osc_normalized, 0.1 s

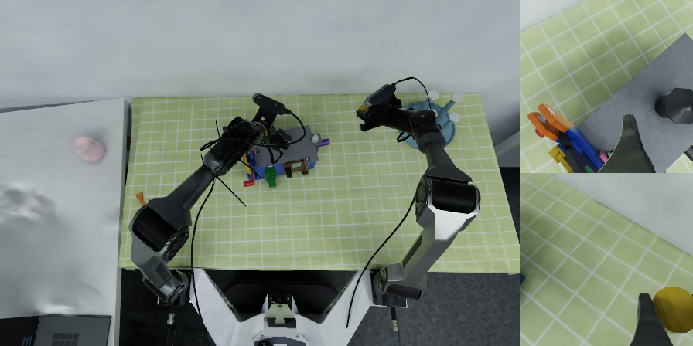R 506 -273 112, 59 42 -69, 59 -81 1, 30. L 392 10 199, 43 -28 -86, -50 -86 3, 47. Camera -4 -1 999, 33 5 -94, 0 -100 -6

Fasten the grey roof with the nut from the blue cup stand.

[-0.026, 0.050, 0.030, -0.004, -0.006, 0.066, 0.67, 0.000, 0.000, 0.000, 0.000, 0.000, 0.000, 0.06]
